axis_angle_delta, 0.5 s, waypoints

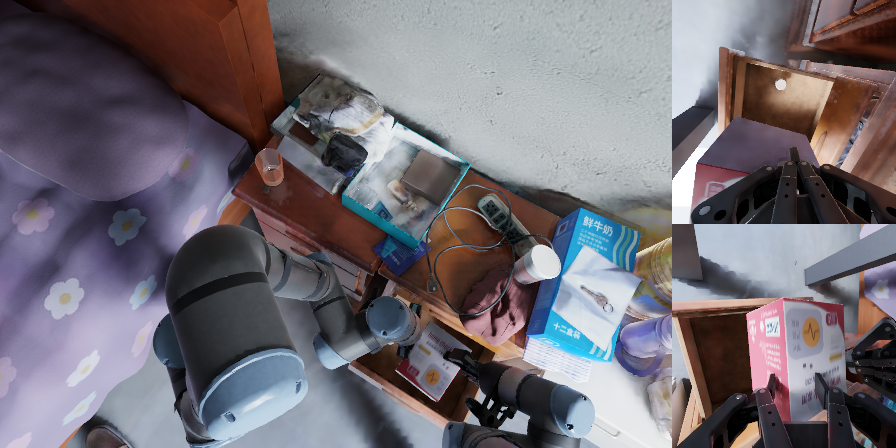R 281 -191 -11, 5 53 -84, 8 84 54, 51. L 292 -80 -29, 20 -25 -95, 96 25 13, 0. Camera 65 1 1072, 31 20 -93, 54 -84 0

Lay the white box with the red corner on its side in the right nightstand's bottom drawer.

right position: 0.6 0.1 -4.1; rotation: 0.89 -0.20 0.42 0.2; gripper: 3.2
left position: 0.7 -0.1 -4.1; rotation: 0.04 -0.76 -0.65 1.8; gripper: 0.0
